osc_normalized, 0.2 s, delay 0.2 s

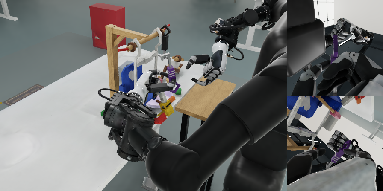R 291 -23 254, 57 82 -10, -71 43 -56, 38, tips -3 100 204, -6 161 210, -16 119 142, -33 121 143, -50 129 144. L 309 78 279, -58 -79 22, 81 -59 0, 17, tips 40 112 198, 44 154 201, 41 120 137, 59 124 134, 77 131 132. Camera -9 727 686, 46 -70 -55, -83 -55 1

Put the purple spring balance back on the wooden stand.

[0.082, -0.125, -0.073, -0.167, -0.295, 0.128, -0.10, 0.000, -0.011, 0.001, 0.001, 0.010, 0.003, 0.000, 0.000, 0.000, 0.000, 0.000, 0.000, 0.000, 0.000, 0.000, 0.066, 0.066, 0.033, -0.182, 0.302, 0.102, 1.00, 0.000, 0.000, 0.000, 0.000, 0.000, 0.000, 0.000, 0.000, 0.000, 0.000, 0.000, 0.000, 0.000, 0.000, 0.000]
